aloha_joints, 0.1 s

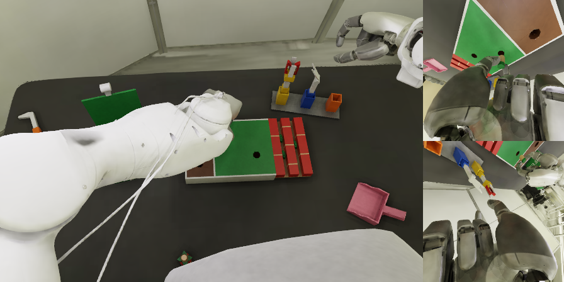R joints 101 -42 -20 60 -59 10 -4, 657 -232 228, 19 46 -87, -94 33 -3, 28, tips -49 -72 197, -46 -107 197, -28 -73 100, -8 -77 94, 10 -85 84. L joints 104 -13 -42 73 -61 0 -24, 550 16 78, 3 -1 -100, 100 -7 3, 14, tips -46 81 191, -45 103 189, -28 77 99, -7 79 94, 11 86 83. Camera 174 71 766, 45 -2 -89, -4 -100 0
[1.806, -0.226, -0.730, 1.281, -1.065, 0.006, -0.423, 0.15, -0.046, 0.081, 0.191, -0.045, 0.103, 0.189, -0.028, 0.077, 0.099, -0.007, 0.079, 0.094, 0.011, 0.086, 0.083, 1.763, -0.726, -0.350, 1.053, -1.025, 0.177, -0.062, 0.29, -0.049, -0.072, 0.197, -0.046, -0.107, 0.197, -0.028, -0.073, 0.100, -0.008, -0.077, 0.094, 0.010, -0.085, 0.084]

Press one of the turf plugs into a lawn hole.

[1.778, -0.219, -0.707, 1.254, -1.066, 0.014, -0.422, 0.00, -0.046, 0.081, 0.191, -0.045, 0.103, 0.189, -0.028, 0.077, 0.099, -0.007, 0.079, 0.094, 0.011, 0.086, 0.083, 1.763, -0.726, -0.350, 1.053, -1.025, 0.177, -0.062, 0.32, -0.049, -0.072, 0.197, -0.046, -0.106, 0.197, -0.028, -0.073, 0.100, -0.008, -0.077, 0.094, 0.010, -0.085, 0.084]
